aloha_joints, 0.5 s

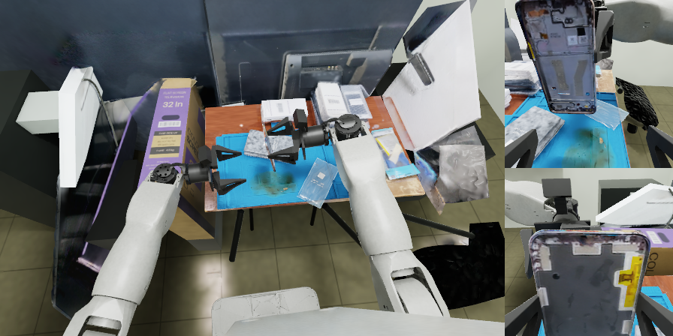R joints -9 -6 2 87 6 -7 87, 546 -43 213, 4 97 -22, 100 -5 -2, 74. L joints 7 23 -20 -81 23 -9 73, 509 50 166, 4 -100 -1, -100 -4 1, 89. Torso joints -203. Base. Head -7 62. Camera 167 54 808, 46 -5 -89, -12 -99 0
[0.120, 0.398, -0.348, -1.406, 0.404, -0.158, 1.276, 0.99, -0.149, -0.110, 0.039, 1.517, 0.113, -0.121, 1.514, 0.82, -0.203, 0.000, 0.000, 0.000, -0.122, 1.088]

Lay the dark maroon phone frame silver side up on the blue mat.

[0.143, 0.383, -0.365, -1.383, 0.404, -0.169, 1.296, 0.99, -0.079, -0.145, 0.094, 1.496, -0.149, 0.003, 1.499, 0.77, -0.203, 0.000, 0.000, 0.001, -0.122, 1.088]
